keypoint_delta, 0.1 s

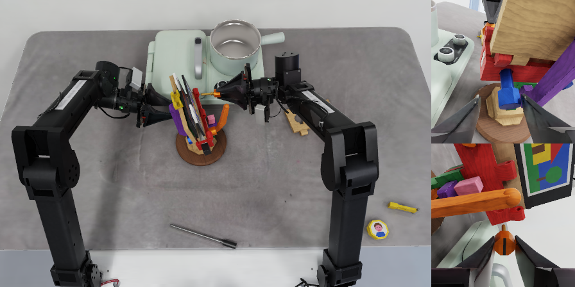R 19 714 480, -98 18 0, -17 -95 24, 22. L -122 740 443, 94 33 -2, 9 -31 -95, 44. Camera 873, 0 91 42, 100 0 0

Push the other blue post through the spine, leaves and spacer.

R500500500499494502501506498 L500499504501500499501497509
